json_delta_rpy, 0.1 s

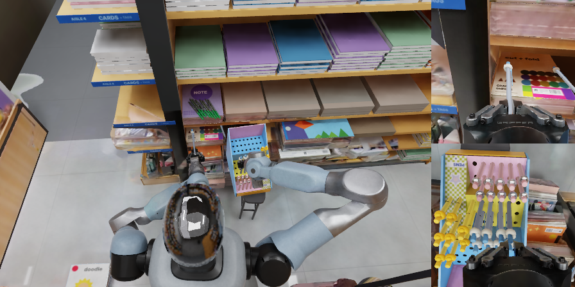R 491 -163 185, 56 13 -82, -23 97 -1, 10. L 606 87 107, 89 16 -43, 18 -98 3, 9. Camera -141 -49 1286, 55 2 -83, 4 -100 0

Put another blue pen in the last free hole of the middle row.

{"right": {"position": {"x": -1.6, "y": -0.8, "z": 5.8}, "rotation": {"roll": 0.0, "pitch": 0.2, "yaw": 0.0}, "grip": 0.23}, "left": {"position": {"x": -12.4, "y": -11.3, "z": 5.6}, "rotation": {"roll": -0.1, "pitch": -3.2, "yaw": -1.9}, "grip": 0.00}}
